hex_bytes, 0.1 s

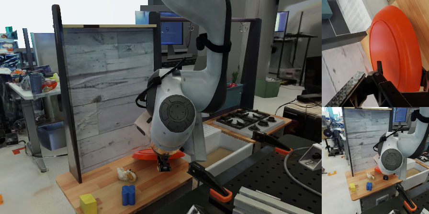R -1 381 656, -9 68 73, 6 73 -68, 50. Camera 454, 0 32 95, 100 0 0

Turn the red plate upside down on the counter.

8008318287CC802805712
